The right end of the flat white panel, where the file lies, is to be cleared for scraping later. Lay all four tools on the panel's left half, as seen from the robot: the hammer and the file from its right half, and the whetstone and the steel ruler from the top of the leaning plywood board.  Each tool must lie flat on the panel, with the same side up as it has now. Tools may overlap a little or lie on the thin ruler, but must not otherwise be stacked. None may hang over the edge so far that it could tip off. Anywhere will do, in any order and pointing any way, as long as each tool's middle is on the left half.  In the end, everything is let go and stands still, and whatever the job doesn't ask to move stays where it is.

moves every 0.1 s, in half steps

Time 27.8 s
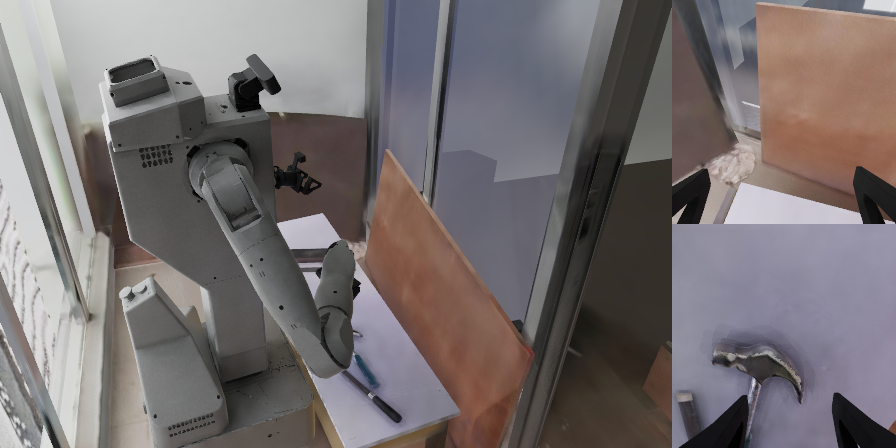C534 R505826608502600505579495561052e488761500 L478792754576536553557500418089e356782653

R540504369491538505500
R529504397492530503500
R515502435495520502500
R509498461497512501500e464500477
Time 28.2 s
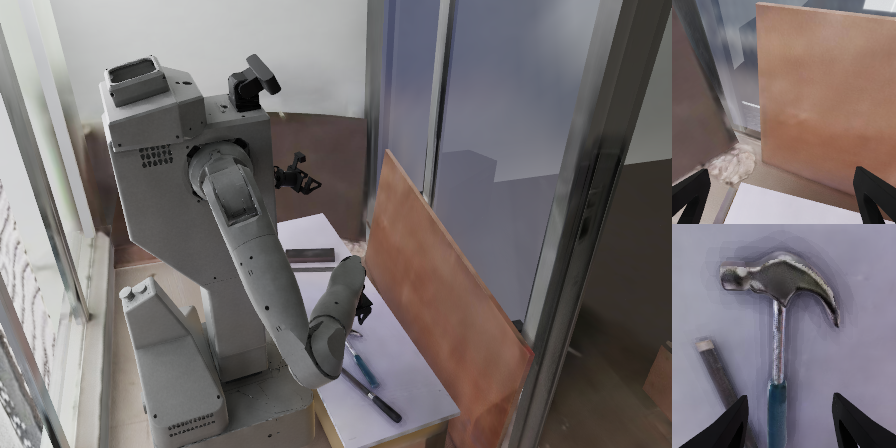C534 R512826590501600500589499545052e483754487 L478792754576536553557500418089e356782653

R506498481e470508490
R491502494
R482506501
R494498504
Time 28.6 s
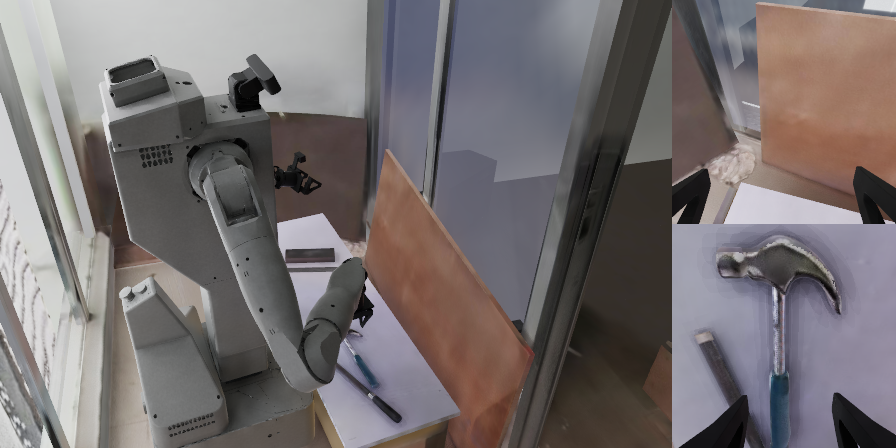C534 R512827588501600499590499543052e479756486 L478792754576536553557500418089e356782653

R499498502
hold
R497510501
R494524498502502501500
R489546496
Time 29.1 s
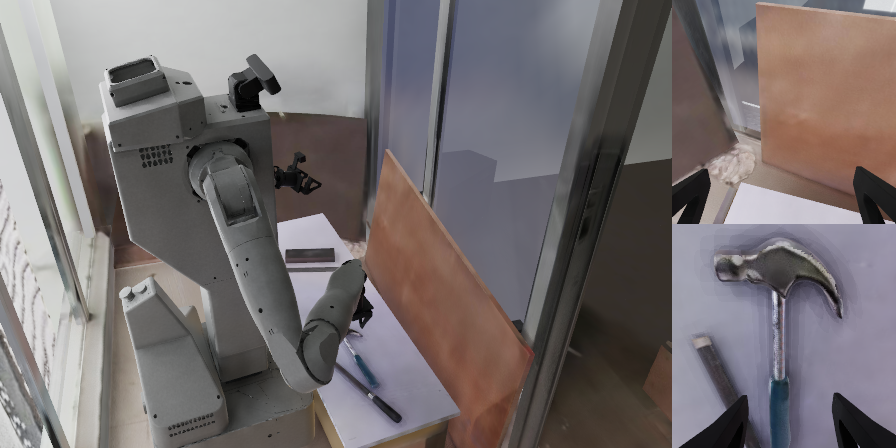C534 R512829588501600500590499543052e477757487 L478792754576536553557500418089e356782653

R482566491499504502500e446536511
R485570494e441542517
R482572501
R481560503
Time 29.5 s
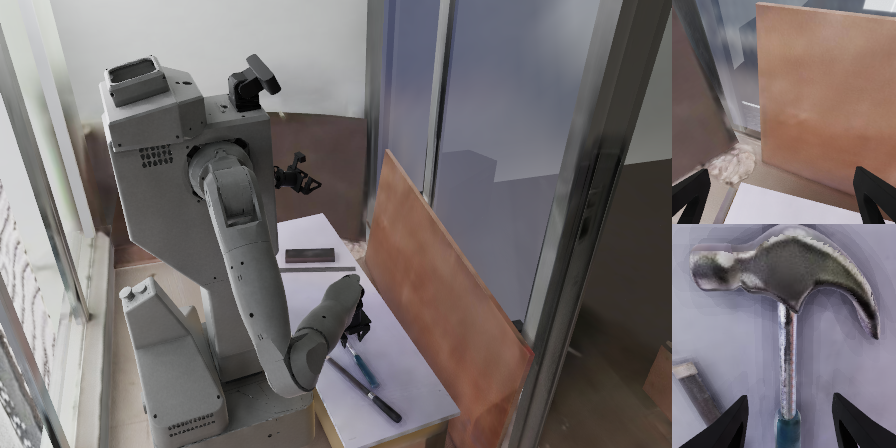C534 R510842587501600500591500542052e469763489 L478792754576536553557500418089e356782653

R493544501
R501530503e468522515
R504524501e465524516
R496516505502502501460
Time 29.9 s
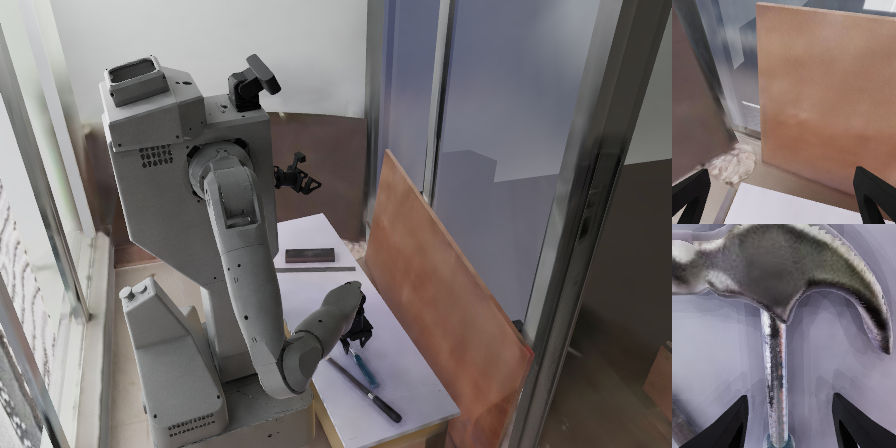C534 R512847587502600500591498541045e465767492 L478792754576536553557500418089e356782653

R483510504501500503460
R495502502500500500462
R502498501500500500482
R500498500500500500490
